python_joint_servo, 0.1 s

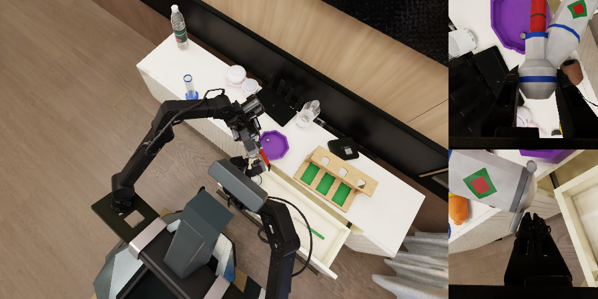R joints 59 123 -74 -32 -45 58, 377 52 254, 78 19 -60, -29 -73 -62, 0. L joints -34 112 -118 46 6 98, 452 85 331, 31 -34 -89, -76 48 -45, 34. Camera 120 -45 1140, 25 21 -94, 64 -77 0
right.servo_j([1.032, 2.150, -1.286, -0.550, -0.785, 1.016])
right.gripper.move(0.000)
left.servo_j([-0.594, 1.948, -2.066, 0.802, 0.109, 1.716])
left.gripper.move(0.034)

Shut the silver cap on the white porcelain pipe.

right.servo_j([1.043, 2.169, -1.288, -0.604, -0.815, 1.016])
left.servo_j([-0.599, 1.956, -2.070, 0.808, 0.108, 1.710])
left.gripper.move(0.000)
